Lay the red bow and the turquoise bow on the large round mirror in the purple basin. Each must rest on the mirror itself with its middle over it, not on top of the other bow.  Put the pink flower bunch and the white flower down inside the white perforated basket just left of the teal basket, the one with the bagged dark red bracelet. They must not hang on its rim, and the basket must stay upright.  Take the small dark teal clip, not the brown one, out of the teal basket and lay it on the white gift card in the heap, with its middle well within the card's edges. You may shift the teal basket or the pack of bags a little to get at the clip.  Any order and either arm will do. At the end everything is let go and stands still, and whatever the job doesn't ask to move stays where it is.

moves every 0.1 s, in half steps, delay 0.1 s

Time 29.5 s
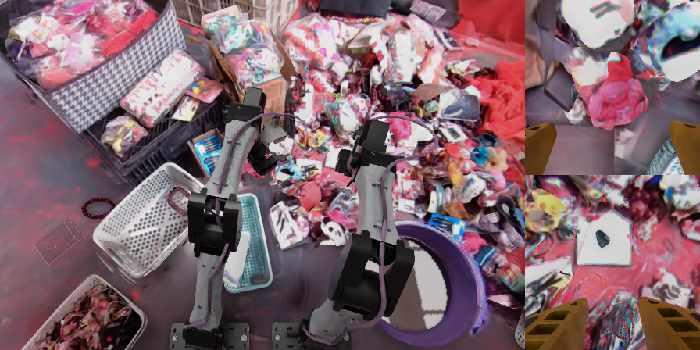C566 R566693344513589544597498475042 L498698354512598515555506417094

L496528489488500500500
L496528489488500500500
L496522489490500499500
L500510491495500499500
L503502494
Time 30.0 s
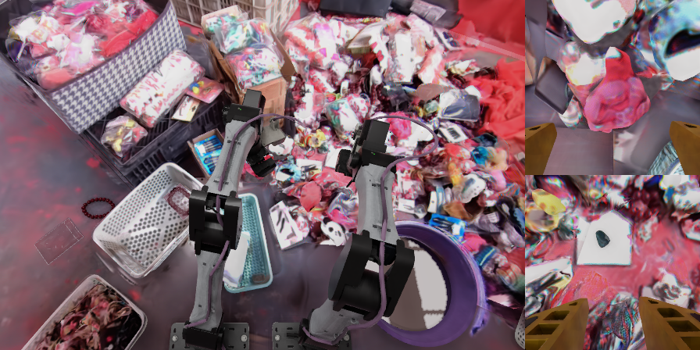C566 R566693344513589544597498475042 L497702354511599512555503417094

L504500495
L502498496
L503496498
L502496499
L502494499
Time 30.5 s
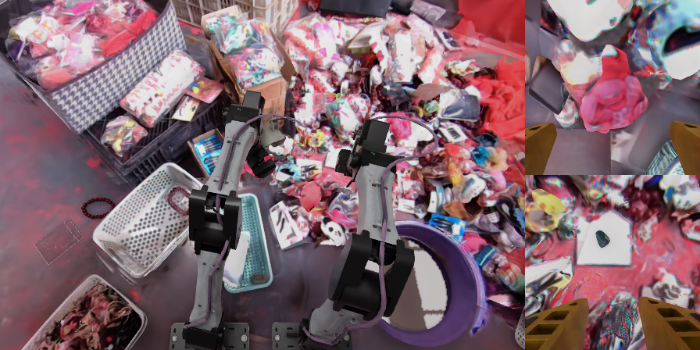C566 R566693344513589544597498475042 L497703353512599510555502417094

L503494501
L503496501
L501494502
L501494502
L502510503502502499500
L506524506
L508542509
L511546515
L510548517
L508540514
L508540514
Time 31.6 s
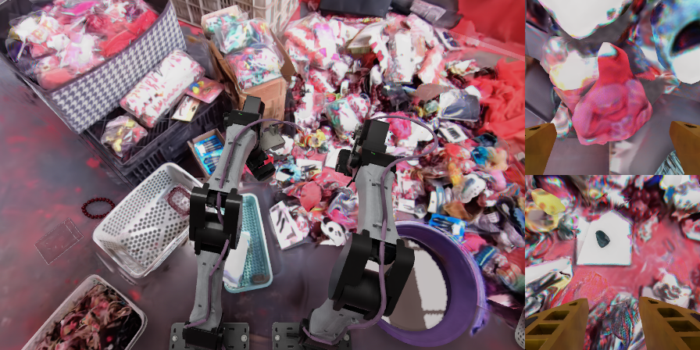C566 R566693344513589544597498475042 L497708353512599510555502417094

L509540511
L509544508
L507546505
L507542505
L507540505
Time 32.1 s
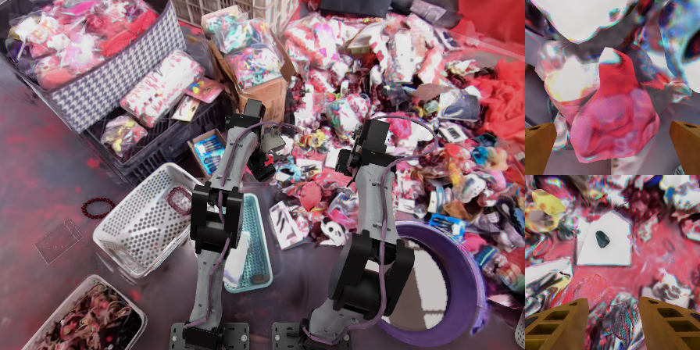C566 R566693344513589544597498475042 L498712354512599511555502417094

L507540505
L507536505
L506532503
L505528504
L504524502
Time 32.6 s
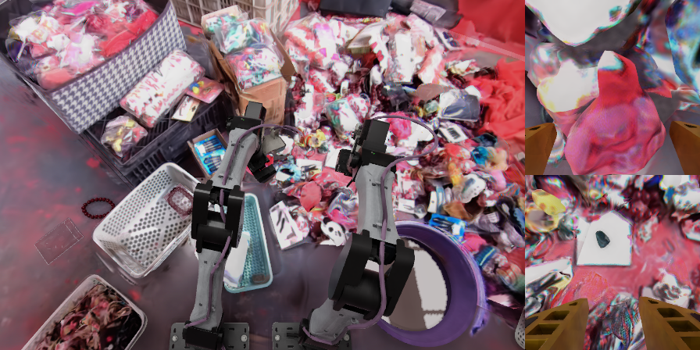C566 R566693344513589544597498475042 L498714355512599511555503416094

L504524502
L505524501
L504520500
L503510501
hold
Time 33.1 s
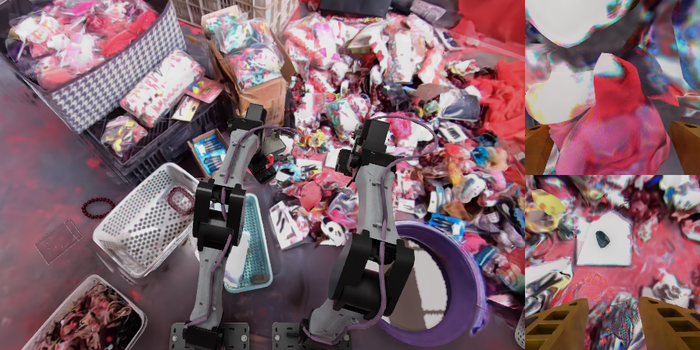C566 R566693344513589544597498475042 L499718355512599510555502416094

hold
hold
R500502500500500500528 L500500500499498498494
R500500500500500500528 L500500500499500498494
R500500500500500500514 L498498501499500498488
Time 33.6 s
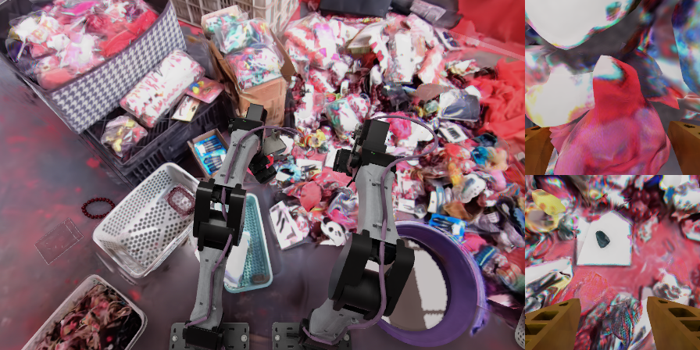C566 R566693344513589544597498475062 L499717355512599510555502416090

L498498501500500500488
L498498501500500500488
L500500500500500500488
L498498501500500500488
L500500500500500500488
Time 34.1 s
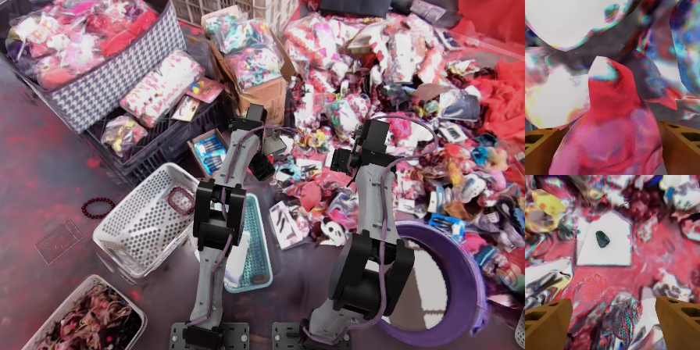C566 R566693344513589544597498475069 L499717355513599510555501416071

L501498502502500499488
L501498502502500499494
L500498500500500500494
R496500498 L506482494500500500494
R493500495 L512464489500500500504
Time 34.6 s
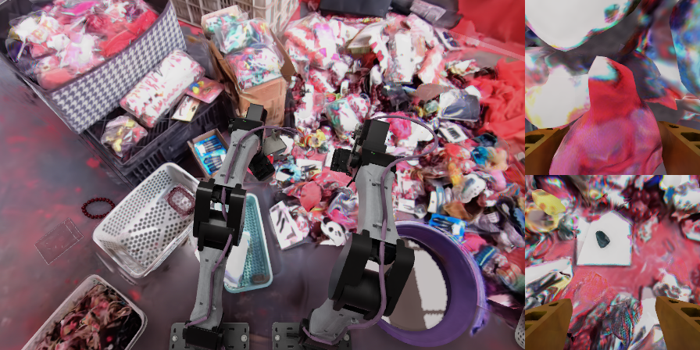C566 R566693344513589544597498475069 L499718355513599510555501416071

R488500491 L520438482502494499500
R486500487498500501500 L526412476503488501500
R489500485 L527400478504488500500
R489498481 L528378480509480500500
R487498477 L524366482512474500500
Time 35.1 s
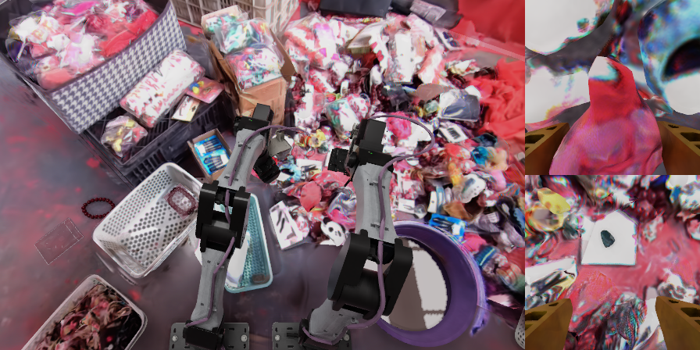C566 R564693344513589544597498476069 L503713351513599506558498418071

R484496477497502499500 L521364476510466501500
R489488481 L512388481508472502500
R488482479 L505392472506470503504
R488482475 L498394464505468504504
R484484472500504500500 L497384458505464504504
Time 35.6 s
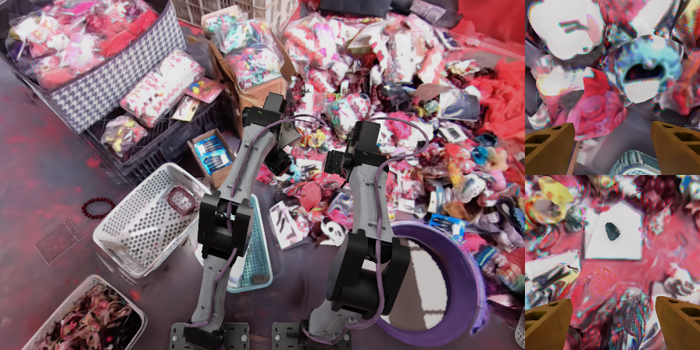C566 R562695343512590542597498476069 L509697348513599510570498428062

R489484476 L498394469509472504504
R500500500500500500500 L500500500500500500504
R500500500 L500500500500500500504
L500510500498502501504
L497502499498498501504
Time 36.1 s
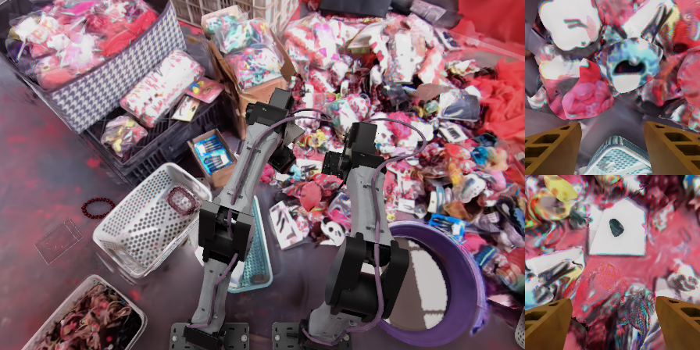C566 R560695342512590542597499476069 L511690345512599511575498434051

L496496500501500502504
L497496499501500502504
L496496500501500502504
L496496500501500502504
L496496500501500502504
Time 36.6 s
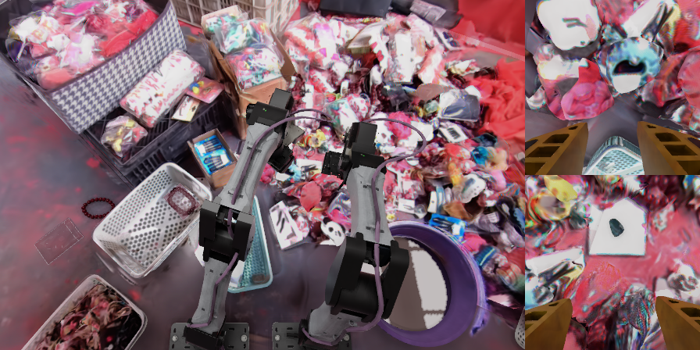C566 R560695342512590542597499476069 L511691345512599510575498434039

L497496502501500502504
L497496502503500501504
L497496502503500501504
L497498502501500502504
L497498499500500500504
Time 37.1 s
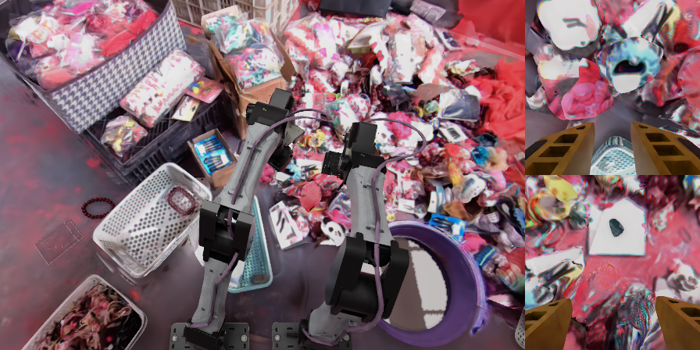C566 R560695342512590542597499475069 L511690345512599510575498434028

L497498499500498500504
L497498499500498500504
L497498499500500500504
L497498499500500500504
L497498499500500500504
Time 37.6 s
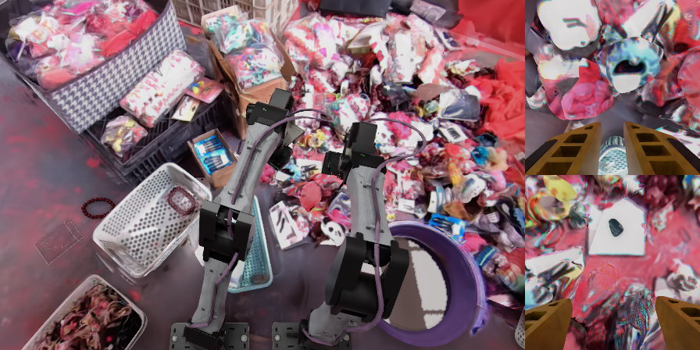C566 R560695342512590542597499475069 L511690345512599510575498434017

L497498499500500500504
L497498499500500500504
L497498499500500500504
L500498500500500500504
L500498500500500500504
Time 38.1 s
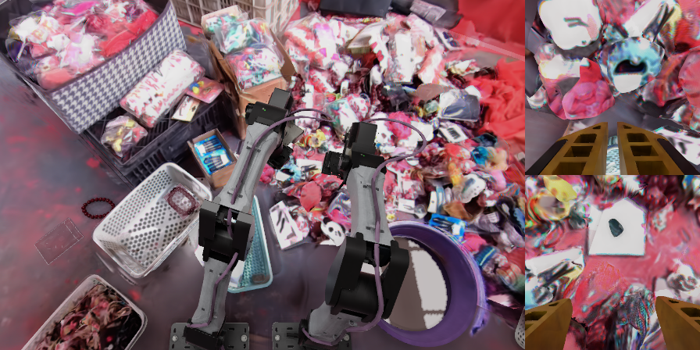C566 R560695342512590542597499475069 L511690345512599510576498434006

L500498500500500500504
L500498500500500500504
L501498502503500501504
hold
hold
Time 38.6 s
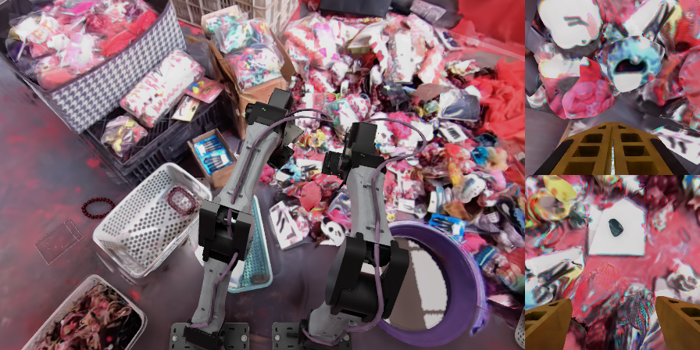C566 R560695342512590542597499475069 L511690345511599510576498435000

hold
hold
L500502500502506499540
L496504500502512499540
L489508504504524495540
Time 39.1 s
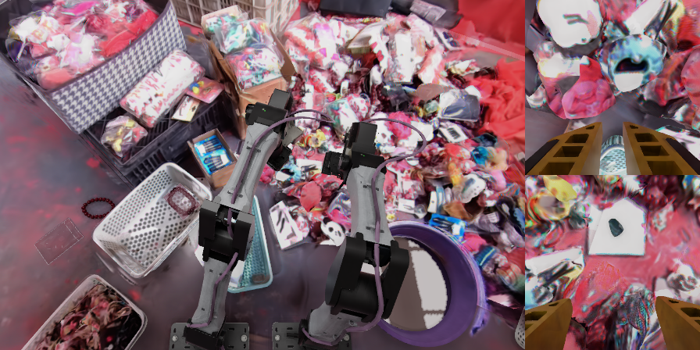C566 R560695342512590542597499475069 L510692345511599509575498434028

L483508510506534494540
L477510513508544491540
L478510517509550488524
L481510515510556485509
L484508516510558485500
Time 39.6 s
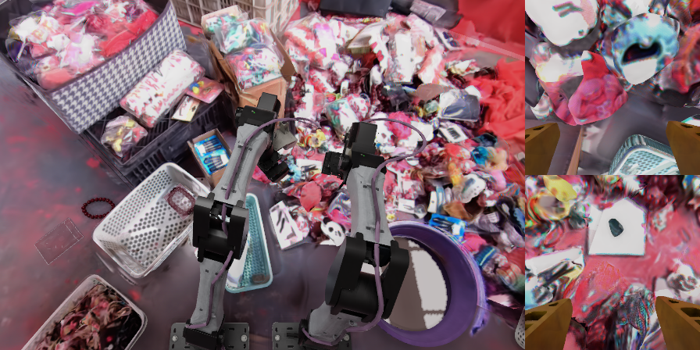C566 R560695342512590542597499476069 L505697346513599508561498420090

L495502512508544486500
L496504509506542487500
L499508505503540489500
L499510505501534490500
L499516505500530491500
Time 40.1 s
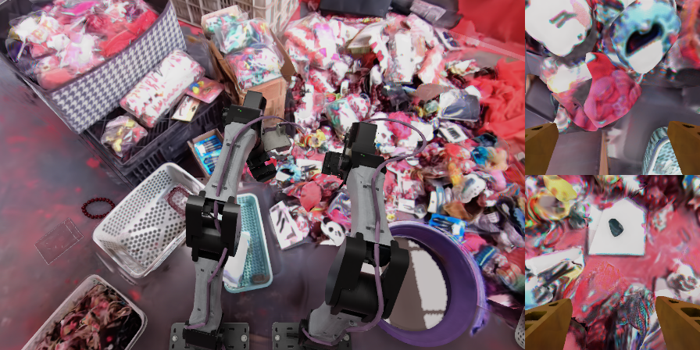C566 R560695342512590542597499476069 L501697348519598508539500408091

L501520506499528489500
L505522504497522490500
L506530503495516491500
L510534501493510492500
L511536503493508492500
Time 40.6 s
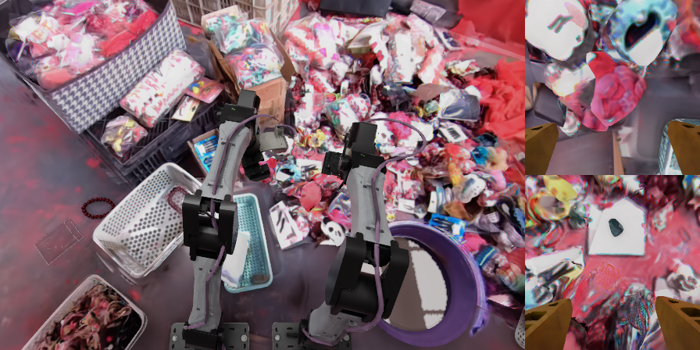C566 R560695342512590542597499476069 L499697349522597508527502404091

L511534503493504492500
L510532501493504492500
L509528500493502492500
L508528498493502492500
L507528496492502493500
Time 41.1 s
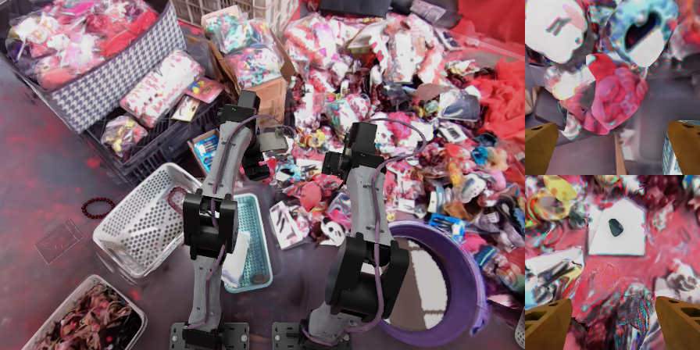C566 R560695342512590542597499476069 L499698350522597508525502403091

L509526495492502493500
L507524496493502495500
L505516497
L504506500
hold
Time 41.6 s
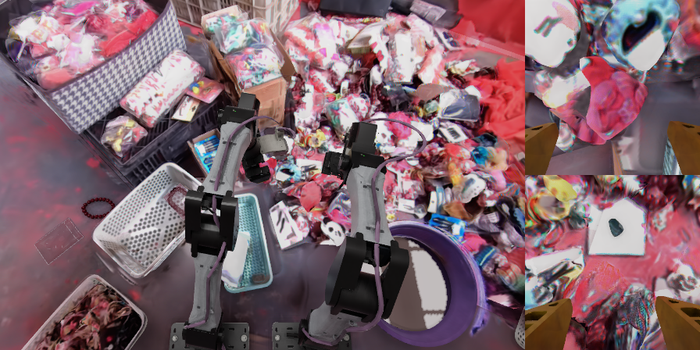C566 R560695342512590542597499476069 L500702349525597505525499403091

hold
hold
hold
L502508499500506500500
L504516500498512501500
L511538499498518501500
